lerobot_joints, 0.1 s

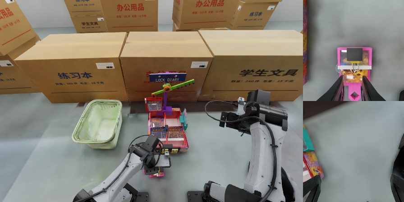R joints -24 75 95 -83 -1 -2, 250 -309 296, 42 -17 -89, -37 -93 0, 97. L joints -33 62 38 -54 15 52, 139 58 73, 3 -33 -94, -100 -6 -1, 25. Camera -71 69 822, 68 1 -73, -1 -100 -2
{"right_j1.pos": -23.8, "right_j2.pos": 75.2, "right_j3.pos": 94.9, "right_j4.pos": -82.6, "right_j5.pos": -0.7, "right_j6.pos": -1.9, "right_grip.pos": 99, "left_j1.pos": -32.7, "left_j2.pos": 62.3, "left_j3.pos": 37.9, "left_j4.pos": -53.8, "left_j5.pos": 15.3, "left_j6.pos": 52.3, "left_grip.pos": 25}

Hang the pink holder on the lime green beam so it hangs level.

{"right_j1.pos": -23.8, "right_j2.pos": 75.2, "right_j3.pos": 94.9, "right_j4.pos": -82.6, "right_j5.pos": -0.7, "right_j6.pos": -1.9, "right_grip.pos": 100, "left_j1.pos": -31.9, "left_j2.pos": 61.8, "left_j3.pos": 38.2, "left_j4.pos": -55.6, "left_j5.pos": 16.3, "left_j6.pos": 53.7, "left_grip.pos": 26}
